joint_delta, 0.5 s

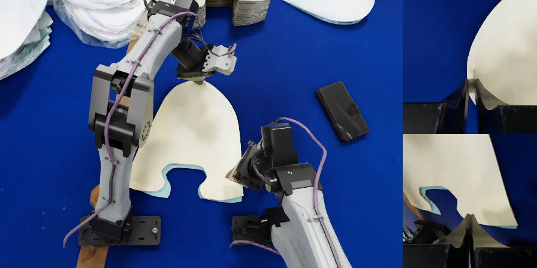R joints 8 48 22 -43 -20 41, 135 -87 52, 30 40 -87, -40 -77 -49, 0. L joints -19 130 107 -67 35 87, 394 -13 58, -17 -54 -82, -96 27 3, 9. Camera 1 4 865, 28 -2 -96, 0 -100 2

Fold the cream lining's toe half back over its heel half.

L501500498504501502491
